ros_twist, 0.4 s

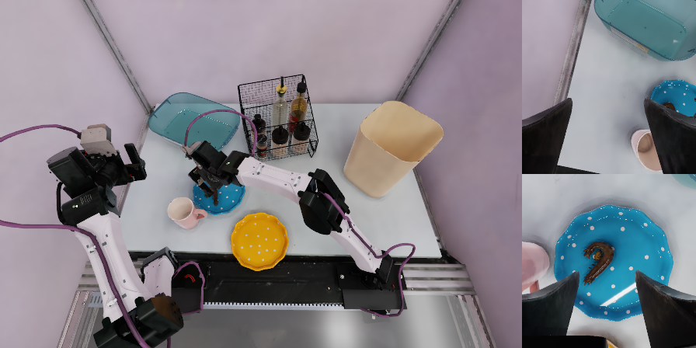R 296 203 93, 40 50 -77, 78 -62 0, 67. L 255 408 274, 89 14 -43, 16 -99 0, 85. Camera -124 8 849, 51 3 -86, 1 -100 -3

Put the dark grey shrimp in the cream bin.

right_twist: {linear: {x: -0.002, y: 0.022, z: -0.011}, angular: {x: -0.01, y: 0.03, z: 0.04}}
right_gripper: {position: 0.068}
left_twist: {linear: {x: 0.000, y: 0.000, z: 0.000}, angular: {x: 0.00, y: 0.00, z: 0.00}}
left_gripper: {position: 0.086}
